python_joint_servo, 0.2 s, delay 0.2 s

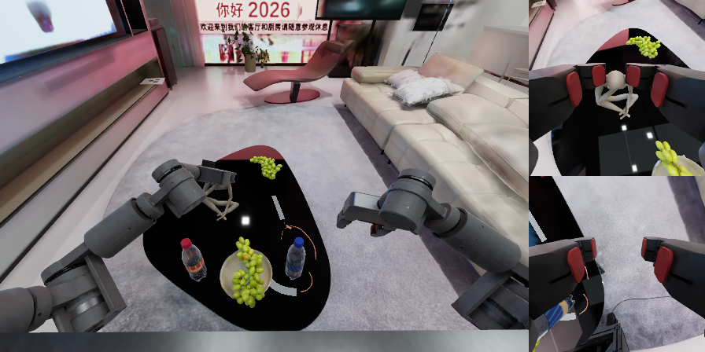R joints 144 -76 34 93 28 -106 -109, 634 -367 147, 41 -13 -90, -32 -95 0, 106. L joints -125 -99 140 -84 14 80 -39, 833 188 250, 75 -5 -66, -20 -97 -15, 14. Torso joints 272. Base. Camera 132 -1 842, 76 -1 -65, -1 -100 0
right.servo_j([2.522, -1.334, 0.600, 1.628, 0.492, -1.842, -1.900])
right.gripper.move(0.106)
left.servo_j([-2.190, -1.726, 2.441, -1.469, 0.250, 1.403, -0.684])
left.gripper.move(0.014)
torso.move(0.272)
base.move(0.000, 0.000, 0.000)

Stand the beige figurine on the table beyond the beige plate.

left.servo_j([-2.149, -1.816, 2.581, -1.457, 0.337, 1.433, -0.729])
left.gripper.move(0.005)
